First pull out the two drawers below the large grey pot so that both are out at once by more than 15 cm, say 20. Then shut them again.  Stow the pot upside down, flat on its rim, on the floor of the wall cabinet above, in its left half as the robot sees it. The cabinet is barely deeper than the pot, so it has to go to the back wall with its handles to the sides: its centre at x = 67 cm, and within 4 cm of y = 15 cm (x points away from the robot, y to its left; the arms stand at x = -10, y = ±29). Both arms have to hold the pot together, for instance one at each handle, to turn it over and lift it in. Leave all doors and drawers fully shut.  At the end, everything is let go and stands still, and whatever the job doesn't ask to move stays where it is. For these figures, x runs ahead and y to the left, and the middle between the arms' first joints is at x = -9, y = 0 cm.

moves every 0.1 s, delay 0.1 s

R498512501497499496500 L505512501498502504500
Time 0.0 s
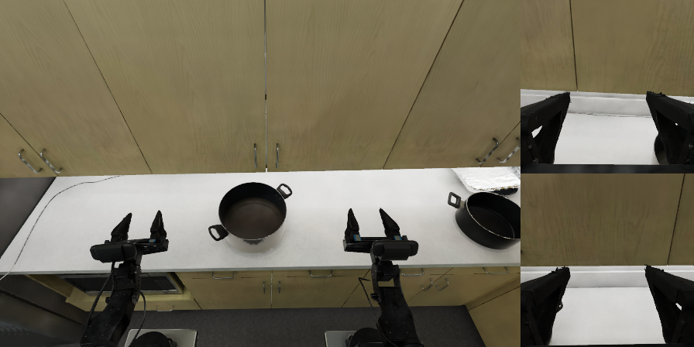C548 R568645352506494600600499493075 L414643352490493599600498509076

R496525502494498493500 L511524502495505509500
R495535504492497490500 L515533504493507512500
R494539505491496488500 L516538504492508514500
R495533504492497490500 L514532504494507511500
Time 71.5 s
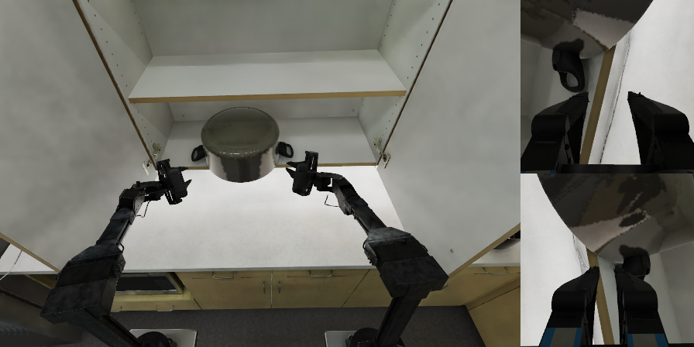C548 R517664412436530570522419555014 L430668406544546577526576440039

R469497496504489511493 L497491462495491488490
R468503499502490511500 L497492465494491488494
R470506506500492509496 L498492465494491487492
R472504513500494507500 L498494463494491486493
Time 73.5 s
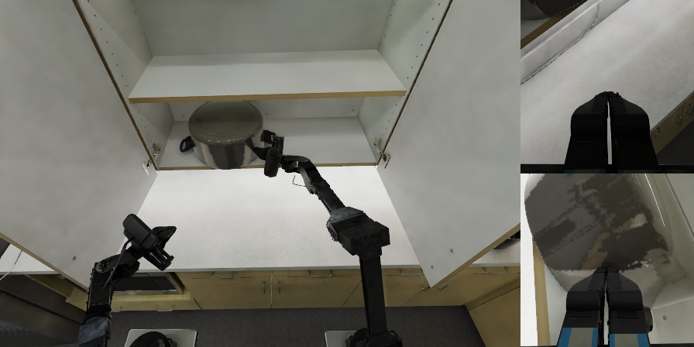C548 R487662433423516561524418552000 L433659348541545579578528444000

R482505505498498502500 L496502504498498497500
R483504504498498502500 L497502504498498497500
R483505503498498502500 L496501505499498497500
R483505503498498502500 L497501504499498497500
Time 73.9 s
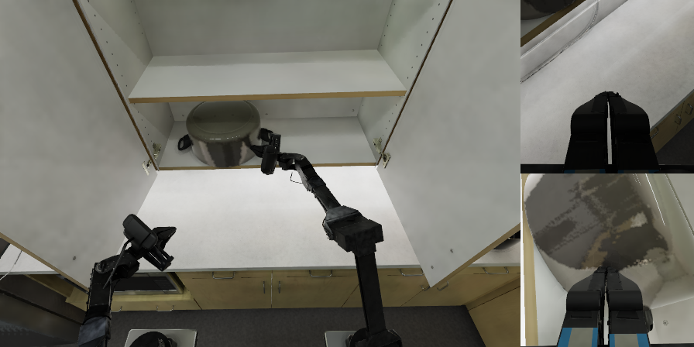C548 R485662436422516561524418552000 L433659348541545579578527444000

R483505503498498502500 L497501504498498497500
R483505503498498502500 L497500505498498498500
R485505502498498502500 L497501505498498498500
R485505500498498502500 L497500505499498498500
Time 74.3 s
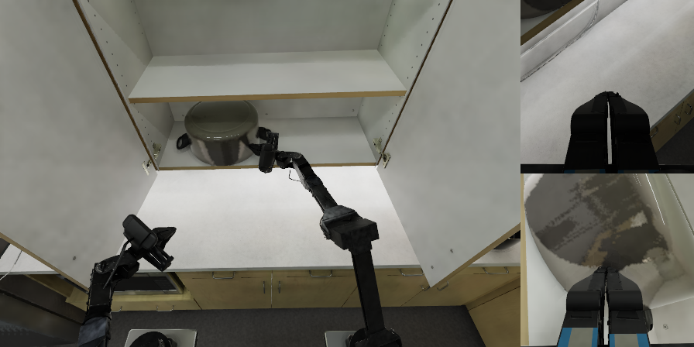C548 R483662438422516561524418552000 L432659348541546579578527444000

R487505499498498502500 L498499505499499497500
R488505498498499502500 L498499505499499497500
R488505497498499502500 L498500505499499497500
R489505497498498503500 L497500505
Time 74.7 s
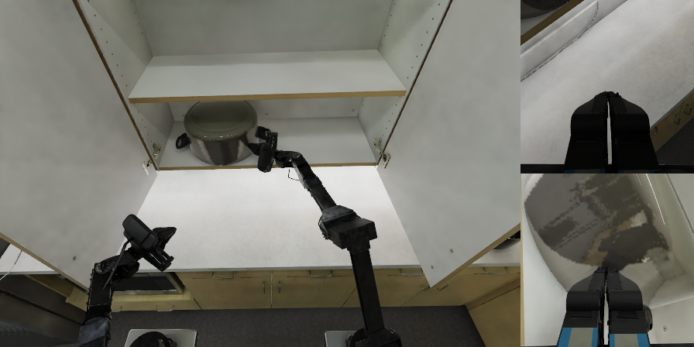C548 R483662439423516561524418551000 L433659348541545579578526444000

R489505497498498503500 L497500505499498498500
R489505497498498503500 L496501505498498498500
R489505496498498502500 L497501505498498498500
R488505496497498502500 L497501505499498498500
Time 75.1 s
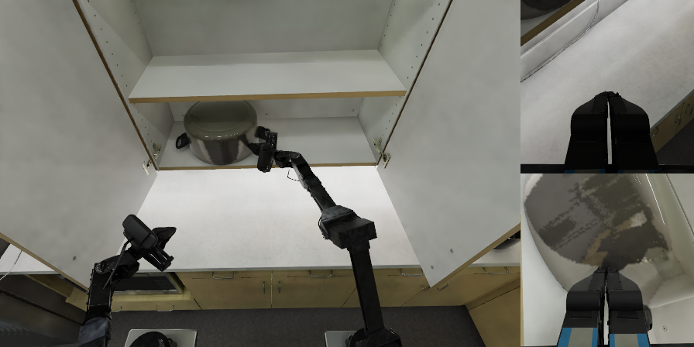C548 R482662439423516561524418551000 L432659348541545579578527444000

R489505496497498502500 L497499505499499497500
R489505496498498502500 L498500504499499497500
R489504496498498502500 L498501505499499498500
R489504496498498502500 L497501505499498498500
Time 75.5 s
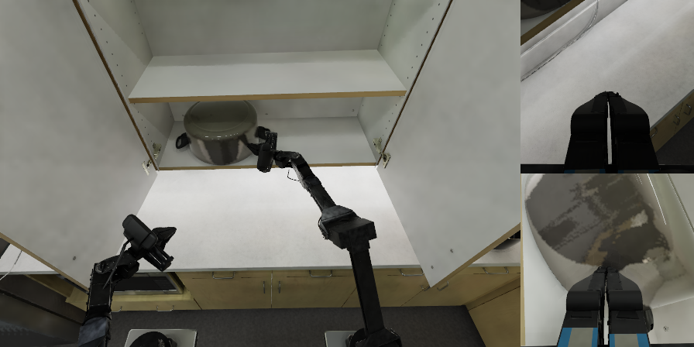C548 R482662439423516561524418552000 L433659348541545579578526444000

R489505496498498502500 L497501505499498498500
R490503497498498503500 L497501505498499497500
R489504496498498503500 L498501504498499498500
R490504497498498502500 L498501505498499498500
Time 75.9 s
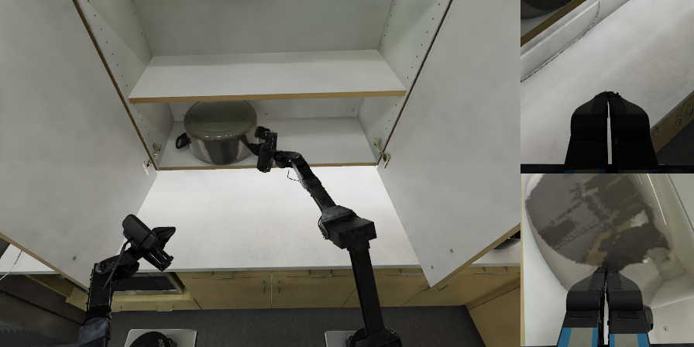C548 R482662439423516561524418551000 L432659348541545579578527444000

R489505496497498502500 L497501505499498498500
R490504497498498502500 L497500505499498498500
R490504497498498502500 L497500505499498497500
R491504497498498503500 L498500505499499497500
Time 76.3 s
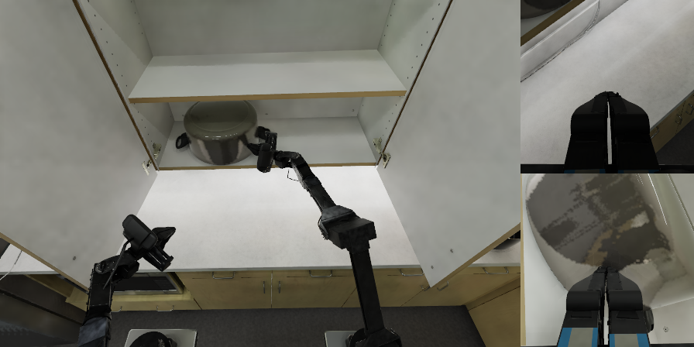C548 R482663439423516561524418552000 L432659348541545579578527444000

R490504497498498502500 L498500505499499497500
R490504497498498503500 L498501505498499497500
R490504497497499503500 L497501505498498498500
R492503498498499502500 L497501505498498498500
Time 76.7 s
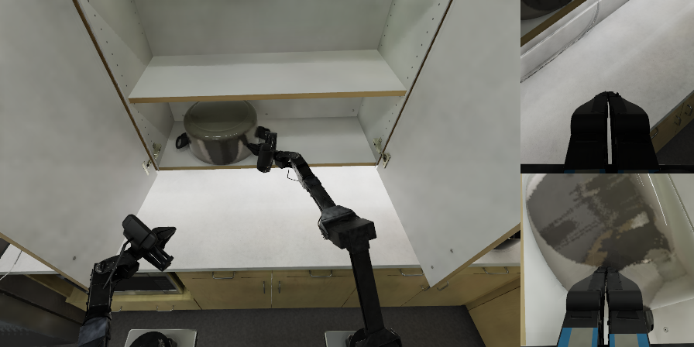C548 R482662439423516561524418551000 L432659348541545579578527444000

R490505497497498502500 L498501505499499498500
R490503497498498503500 L498500505
R491502497498498503500 L498500505499499497500
R492504497498499502500 L498500505499499497500
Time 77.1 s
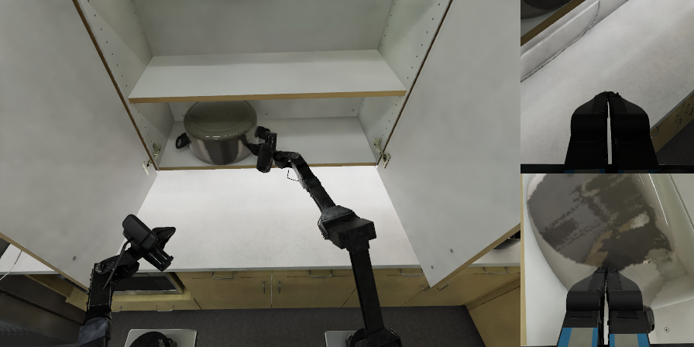C548 R482663439423516561524418552000 L432659348541545579579527444000

R492503498498499502500 L498501505498499498500
R491503497498498503500 L497501505498498498500
R491505497497498502500 L497501505498498498500
R491503497498498502500 L497500505499498497500
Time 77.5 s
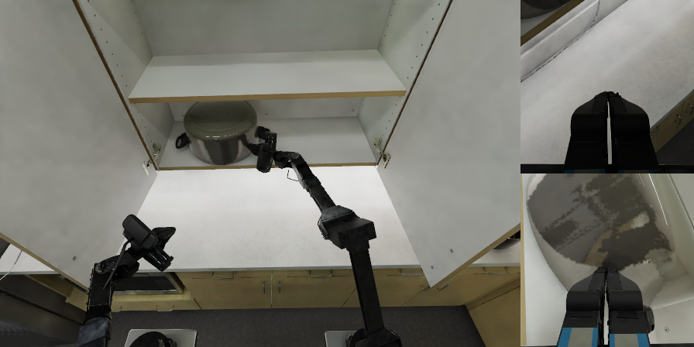C548 R482663439423516561524418552000 L432659348541546579578527444000

R492502497498499502500 L498500505499499497500
R491503498498499503500 L498500505499499497500
R492502498498498503500 L498501505
R492503498498498502500 L498501505
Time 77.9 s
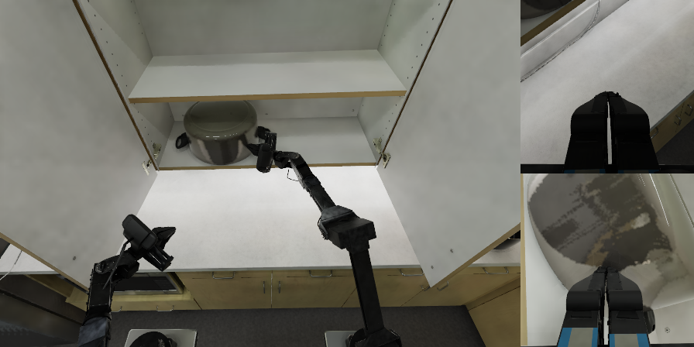C548 R482663439422516561524418552000 L432659348541545579579527444000

R491503497498498502500 L498500505
R500504487498499503500 L497501505498499498500
R510502477498499503500 L497502504498499498500
R518495469498500504500 L498501504
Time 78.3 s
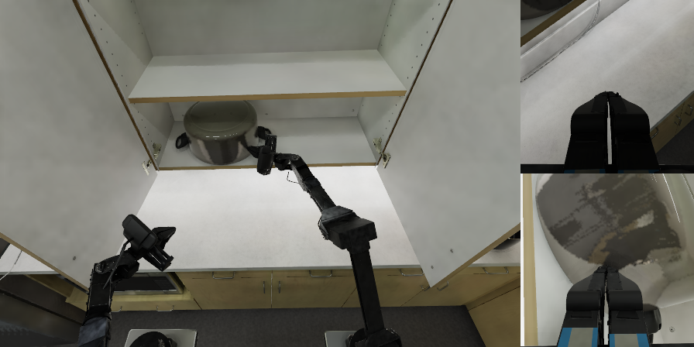C548 R482666436422517560522418553000 L432659348541545579578527444000

R525488468498501505500 L497501505498498498500
R525490473497502505500 L497501504498498498500
R525494473494504506500 L498500503498498497500
R524495470492506506500 L498500503498498497500
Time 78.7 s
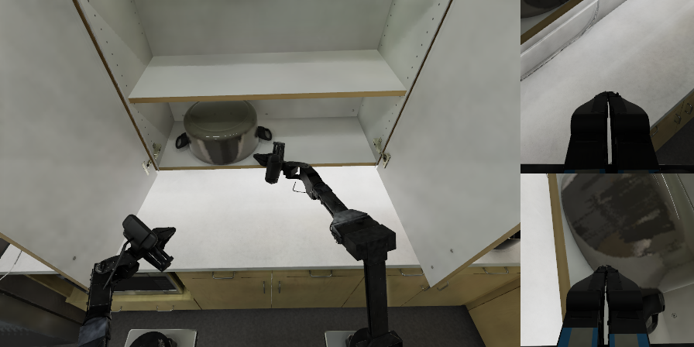C548 R489665426422517561524419554000 L432659348541546579579527444000

R524495467491507506500 L499501502498498497500
R517495478494505505500 L498502503498498497500
R518498478494505506500 L498502502497499497500
R520500474492507506500 L498503501497498497500
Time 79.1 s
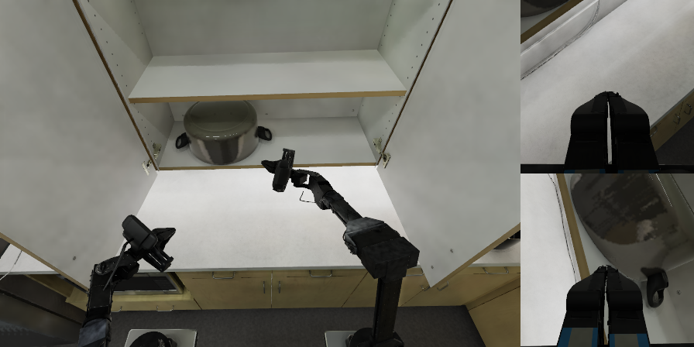C548 R496663416426519564531425558000 L432659347541546579579526444000

R525499470490509507500 L498503501497498496500
R518499479492506506500 L497502502498498497500
R518500478492506506500 L497502502497498497500
R522502474491507506500 L497502502497497497500
